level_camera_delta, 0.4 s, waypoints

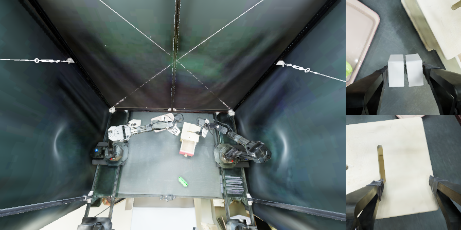R 229 1120 417, -65 72 23, 33 -1 94, 60. L 36 1095 393, 28 94 19, 75 -9 -66, 46. Camera 1241, 2 90 44, 100 -3 0

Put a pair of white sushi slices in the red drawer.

R504512493498498496500 L587474399502457485493
